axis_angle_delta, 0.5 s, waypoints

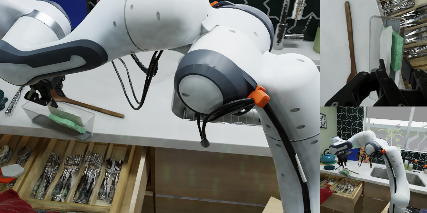R 679 0 382, 2 -33 -94, -12 94 -33, 33. Camera -19 553 1002, 44 -66 -61, -83 -56 0

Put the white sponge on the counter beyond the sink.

position: 0.9 -1.9 -5.7; rotation: -0.08 -0.93 -0.36 1.0; gripper: 3.1
